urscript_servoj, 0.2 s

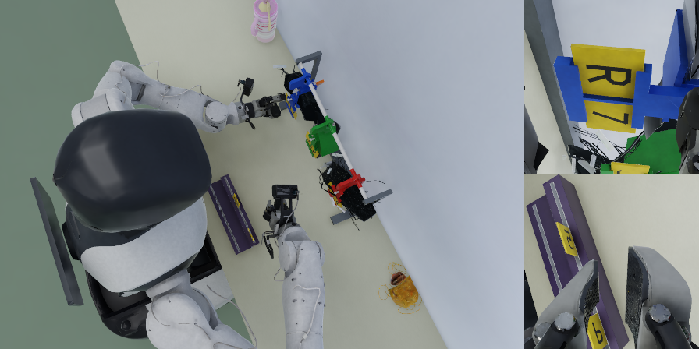R joints 18 -32 -34 -121 5 -13 26, 309 -53 213, 3 74 -67, 89 -32 -32, 16. L joints 75 -44 -41 -89 -46 -22 27, 500 286 112, 98 -8 -17, 17 0 99, 82. Camera 193 -221 1330, 11 23 -97, 92 -40 1
servoj([0.3197, -0.5510, -0.5995, -2.1128, 0.0845, -0.2212, 0.4523]) # right
rq_move(221) # right
servoj([1.3084, -0.7662, -0.7240, -1.5553, -0.8058, -0.3758, 0.4655]) # left
rq_move(80) # left

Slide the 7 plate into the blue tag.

servoj([1.3648, -0.7237, -0.7220, -1.6155, -0.7923, -0.4033, 0.4996]) # left
